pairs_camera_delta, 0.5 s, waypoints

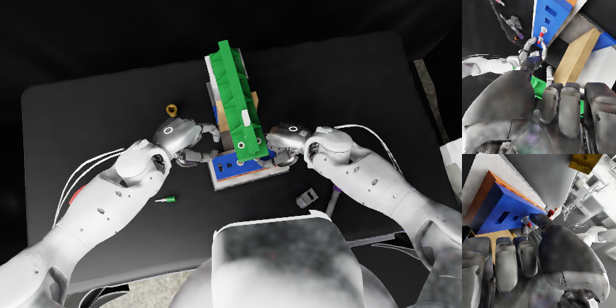R 71 9 1045, -58 46 68, 42 88 -24, 18, tips -41 -82 194, -38 -107 193, -22 -78 94, -2 -80 88, 17 -86 79. L -38 -21 964, 61 17 77, 11 -99 13, 19, tips -49 82 188, -48 109 189, -27 82 91, -7 83 86, 12 89 76. Camera 1101, 0 -23 -97

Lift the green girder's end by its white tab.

R: position x=+44 y=-36 z=-53 rotation rx=-0.5 ry=-0.4 rz=+0.0 grip=+3 thumb thumb_x=+0 thumb_y=+0 thumb_z=+0 index index_x=+0 index_y=+0 index_z=+0 middle middle_x=+0 middle_y=+0 middle_z=+0 | L: position x=-1 y=+1 z=+0 rotation rx=-0.1 ry=-0.1 rz=+0.0 grip=+2 thumb thumb_x=+0 thumb_y=+1 thumb_z=+0 index index_x=+0 index_y=-1 index_z=+0
